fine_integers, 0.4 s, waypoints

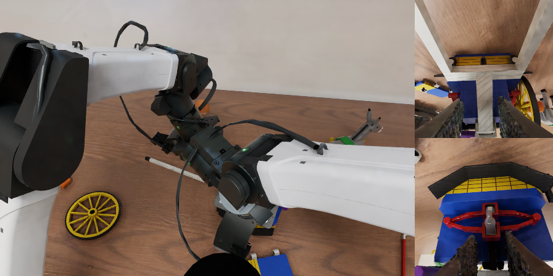R 272 -71 96, 48 -22 -85, 36 93 -3, 24. L 350 9 108, -14 -49 -86, 94 -34 4, 30. Camera -25 2 567, 70 4 -71, 9 -100 3
27214,-7147,9633,4623,25591,-1781,2371,35025,908,10750,22539,15672,-5854,3021

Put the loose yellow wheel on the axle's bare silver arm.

25578,-5636,10292,4571,26264,-1010,2269,35477,3313,13759,22496,15910,-5807,3112
